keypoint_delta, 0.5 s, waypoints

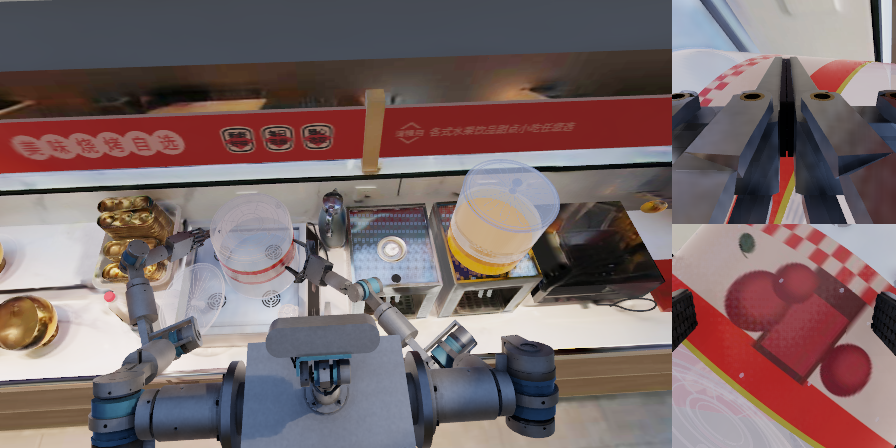R -168 1301 763, -64 43 64, -29 63 -71, 93. L -450 1285 848, 48 53 70, 36 -85 39, 0. Camera 1613, 0 82 57, 100 0 0

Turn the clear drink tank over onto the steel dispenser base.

R497498497505496504500497506 L501496502506500495506500495
